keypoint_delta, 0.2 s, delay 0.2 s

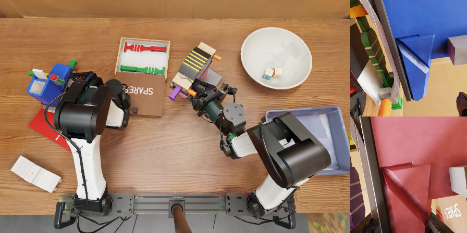R 65 673 321, -59 7 80, -11 98 -16, 44. L -339 721 347, -92 3 38, 4 -98 18, 78. Camera 816, 1 95 30, 100 -1 0

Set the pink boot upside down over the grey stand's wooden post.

R500526493491556490502469501 L500500500500496501500505499
